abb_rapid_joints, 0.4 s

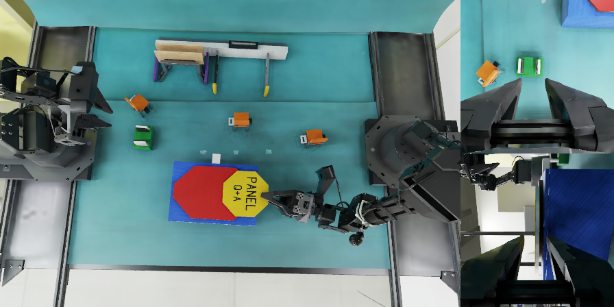R joints 46 31 47 -117 86 -101, -132 -86 92, 28 96 1, 1 0 -100, 24. L joints 10 -52 49 -6 63 11, 18 268 223, 0 -49 -87, -100 0 0, 25. Camera -205 1 869, 22 0 -97, 2 -100 0
T_ROB_R: MoveAbsJ [45.5,31.2,47.5,-116.9,86.0,-100.6], vmax, fine, tool0;
T_ROB_R: g_MoveTo 24.0;
T_ROB_L: MoveAbsJ [10.4,-52.5,48.8,-5.8,63.3,10.6], vmax, fine, tool0;
T_ROB_L: g_MoveTo 25.0;

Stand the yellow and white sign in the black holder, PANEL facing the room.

T_ROB_R: MoveAbsJ [45.0,32.0,46.8,-117.0,86.0,-100.1], vmax, fine, tool0;
T_ROB_R: g_MoveTo 23.8;
T_ROB_L: g_MoveTo 25.5;
